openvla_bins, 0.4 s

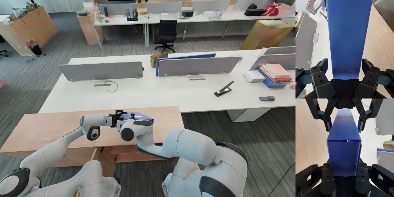R -115 170 918, -4 -3 100, 9 -100 -3, 35. L -184 161 984, 75 4 66, -7 100 2, 66. Camera 1558, -2 -62 -78

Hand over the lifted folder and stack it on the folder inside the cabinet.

128 128 128 128 128 128 0 126 128 126 128 128 128 198
